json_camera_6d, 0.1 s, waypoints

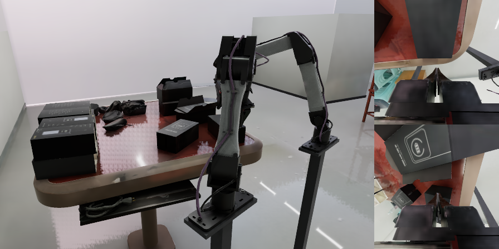R 150 -89 1249, -41 74 53, 90 21 39, 0. L 209 -6 1041, -7 78 63, 95 -14 27, 0. Camera 469, -1 -93 -36
{"right": {"position": [0.150, -0.089, 1.249], "rotation": [-0.174, -0.632, 0.755, 0.898, 0.214, 0.385], "gripper": 0.000}, "left": {"position": [0.209, -0.006, 1.041], "rotation": [-0.299, -0.615, 0.730, 0.952, -0.138, 0.273], "gripper": 0.000}}

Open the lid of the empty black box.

{"right": {"position": [0.148, -0.090, 1.248], "rotation": [-0.168, -0.629, 0.759, 0.897, 0.223, 0.383], "gripper": 0.000}, "left": {"position": [0.206, -0.006, 1.042], "rotation": [-0.288, -0.621, 0.729, 0.955, -0.131, 0.266], "gripper": 0.000}}
